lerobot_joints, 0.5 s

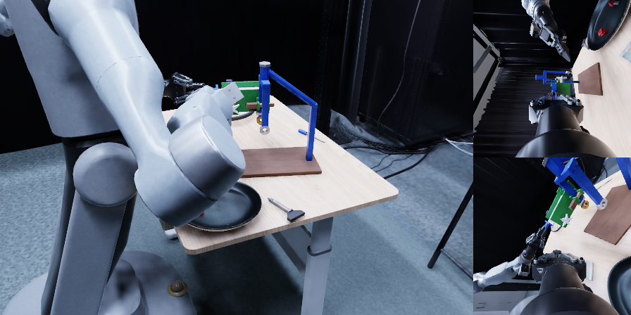R joints -35 32 -40 127 101 -17 7, 256 84 176, 16 88 -44, 37 -46 -80, 0. L joints 110 -38 -24 -120 60 -2 -35, 330 167 214, 85 -53 1, -1 -3 -100, 10. Camera -24 -905 628, 33 81 -49, 93 -38 -1
{"right_j1.pos": -34.6, "right_j2.pos": 32.1, "right_j3.pos": -39.6, "right_j4.pos": 126.5, "right_j5.pos": 100.7, "right_j6.pos": -17.4, "right_j7.pos": 6.6, "right_grip.pos": 0, "left_j1.pos": 109.9, "left_j2.pos": -37.5, "left_j3.pos": -23.8, "left_j4.pos": -119.7, "left_j5.pos": 59.9, "left_j6.pos": -2.0, "left_j7.pos": -34.5, "left_grip.pos": 10}

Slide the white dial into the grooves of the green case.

{"right_j1.pos": -34.6, "right_j2.pos": 32.1, "right_j3.pos": -39.6, "right_j4.pos": 126.5, "right_j5.pos": 100.7, "right_j6.pos": -17.4, "right_j7.pos": 6.6, "right_grip.pos": 0, "left_j1.pos": 107.0, "left_j2.pos": -37.8, "left_j3.pos": -22.6, "left_j4.pos": -119.4, "left_j5.pos": 59.5, "left_j6.pos": -2.1, "left_j7.pos": -32.7, "left_grip.pos": 0}
